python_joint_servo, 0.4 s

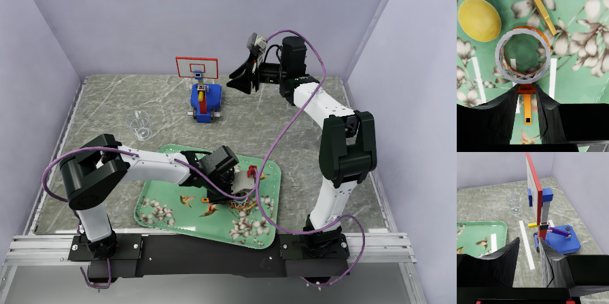R joints 11 105 81 10 -64 -13, 438 -62 274, 23 97 -11, 97 -23 1, 30. L joints -63 103 58 -16 13 23, 155 -42 23, 1 -51 -86, -100 -2 1, 26. Camera -197 -38 878, 53 -2 -85, -1 -100 1
right.servo_j([0.188, 1.824, 1.416, 0.172, -1.112, -0.224])
right.gripper.move(0.030)
left.servo_j([-1.104, 1.805, 1.004, -0.273, 0.234, 0.400])
left.gripper.move(0.026)

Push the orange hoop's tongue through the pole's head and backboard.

right.gripper.move(0.031)
left.servo_j([-1.101, 1.733, 1.095, -0.467, 0.234, 0.403])
left.gripper.move(0.011)
